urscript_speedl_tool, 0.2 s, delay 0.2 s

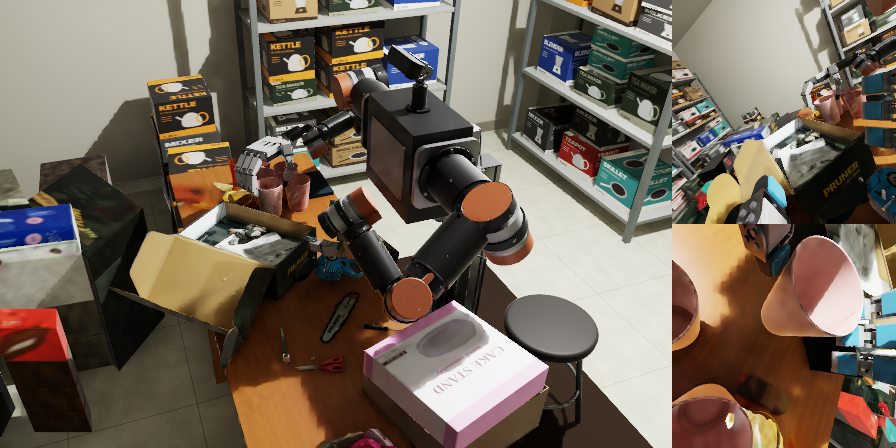R -225 1137 1900, 10 98 -19, 95 -3 32, 75, tips -100 -50 145, -128 -153 145, -93 -159 142, -61 -168 138. L -56 1018 1455, -92 10 38, 39 1 92, 118, tips -104 44 145, -143 183 139, -111 197 138, -82 212 136. Camera 1305, 0 56 83, 100 0 0

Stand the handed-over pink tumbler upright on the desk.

speedl(in_tool([-0.188, 0.011, -0.109, -0.18, -0.73, -0.38]), a=5) # right
rq_move(123) # right
set_thumb([0.000, 0.000, 0.000]) # right
set_index([0.000, 0.000, 0.000]) # right
set_middle([0.000, 0.000, 0.000]) # right
set_ring([0.000, 0.000, 0.000]) # right
speedl(in_tool([0.000, 0.000, 0.000, 0.00, 0.00, 0.00]), a=5) # left
rq_move(43) # left
set_thumb([0.000, 0.000, 0.000]) # left
set_index([0.000, 0.000, 0.000]) # left
set_middle([0.000, 0.000, 0.000]) # left
set_ring([0.000, 0.000, 0.000]) # left
